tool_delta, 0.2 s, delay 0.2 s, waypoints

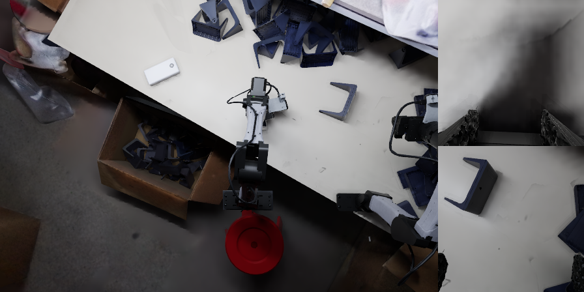R 482 889 143, -2 88 47, 100 2 1, 94. L 69 1178 244, 28 96 9, 23 3 -97, 48. Camera 1939, -11 99 8, 99 11 0

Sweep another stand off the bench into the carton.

R500500500 L431465484500495488499
